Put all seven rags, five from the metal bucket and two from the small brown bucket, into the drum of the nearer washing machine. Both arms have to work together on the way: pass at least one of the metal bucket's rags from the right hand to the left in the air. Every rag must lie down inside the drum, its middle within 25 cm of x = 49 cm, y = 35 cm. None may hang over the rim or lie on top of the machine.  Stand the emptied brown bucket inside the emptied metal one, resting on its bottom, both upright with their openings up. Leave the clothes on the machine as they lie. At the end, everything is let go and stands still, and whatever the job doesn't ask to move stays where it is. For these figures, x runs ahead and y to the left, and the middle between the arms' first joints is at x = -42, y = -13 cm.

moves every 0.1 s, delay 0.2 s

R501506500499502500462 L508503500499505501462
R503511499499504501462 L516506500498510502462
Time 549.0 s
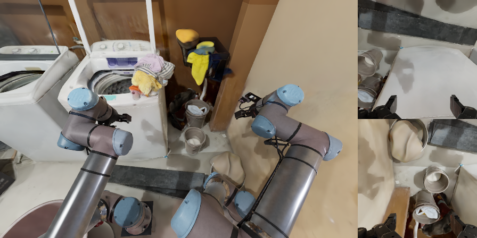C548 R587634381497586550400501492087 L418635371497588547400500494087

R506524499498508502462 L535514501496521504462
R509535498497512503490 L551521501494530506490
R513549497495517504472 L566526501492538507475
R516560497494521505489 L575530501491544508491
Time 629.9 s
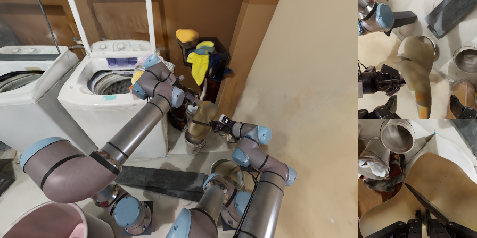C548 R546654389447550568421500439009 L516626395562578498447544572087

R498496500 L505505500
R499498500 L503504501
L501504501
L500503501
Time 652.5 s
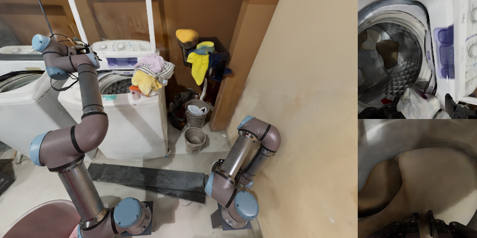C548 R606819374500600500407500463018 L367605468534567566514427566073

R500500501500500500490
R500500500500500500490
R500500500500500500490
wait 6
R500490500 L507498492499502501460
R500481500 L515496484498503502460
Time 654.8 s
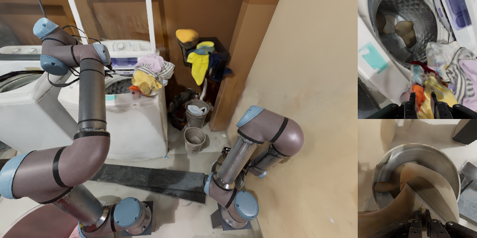C548 R603765376498600503408499461009 L404597426534582545547443567027

R447392514515487509491 L597501435489513511500
R445392514516487509491 L601506442489512511500
R445391515517488510491 L605513453488510510500
R444391515519489511491 L607517462488509509500
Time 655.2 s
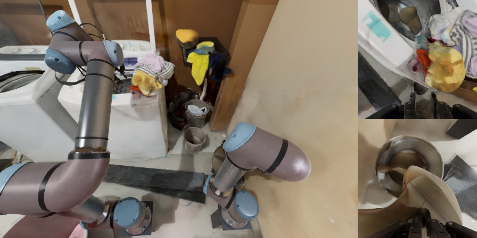C548 R592739379490599514412498452009 L426595409531589534561454565027

R445394513520490512491 L609523473488507508500
R445397512521491513491 L610527481488506508500
R447401511522493515491 L611530487489505507500
R448404510523494516491 L612533491489504507500
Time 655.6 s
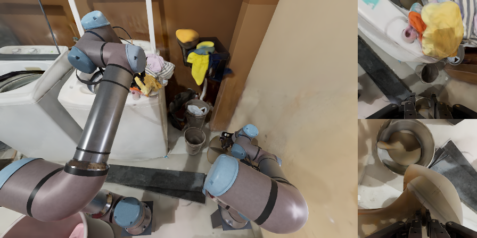C548 R577711384478593529418499443009 L455600398525594521570467564027

R450406509524496517491 L612535494488504507500
R450407508525497518490 L612536495488504506500
R450408508526498519490 L613535496488504506500
R450408507526499520490 L613535496488504506500
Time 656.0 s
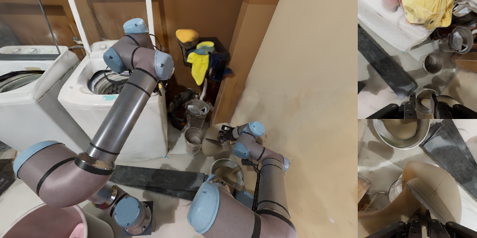C548 R566691386467584543420499439009 L479607396521597513573476564027

R452410507526500520490 L613535496488503506500
R453413506526500520490 L613535496488503506500
R460426505522500517490 L610535497489503506500
R467438503519500515490 L608534496489503506500
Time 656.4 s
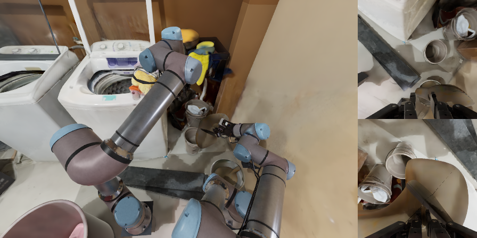C548 R554669388454566559421500438009 L505615395516599502576486563027

R478458501513500510490 L591529497490503505500
R486474500508500506490 L576524497492502504500
R492486500504500503490 L551516497494502503500
R496493500 L532510498497501502500
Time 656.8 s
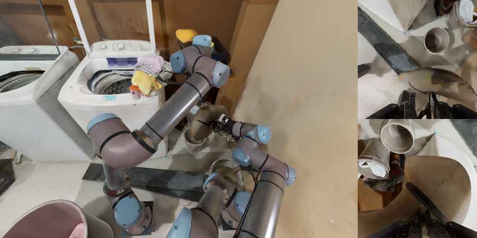C548 R546653389446549569421500439009 L533624395510599492578497562027

R498497500 L517506498
R499498500 L509503499
L504501499
L502500500
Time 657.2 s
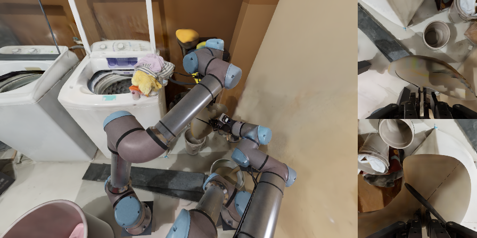C548 R545651390446547570421500439009 L540626394509599490579499561027

hold
hold
hold
hold
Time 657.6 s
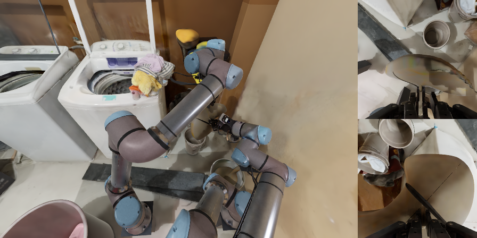C548 R545651389446547570421500439009 L541626394509599489579500561027

hold
hold
hold
hold
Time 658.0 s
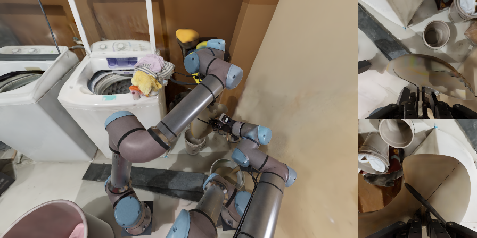C548 R545651390446547570421500439009 L541626394509599489579500561027

hold
hold
hold
hold
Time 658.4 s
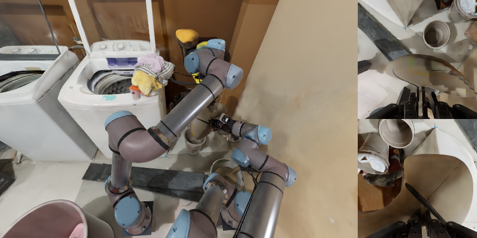C548 R545651389446547570421500439009 L541626394509599489579500561027

hold
hold
hold
hold
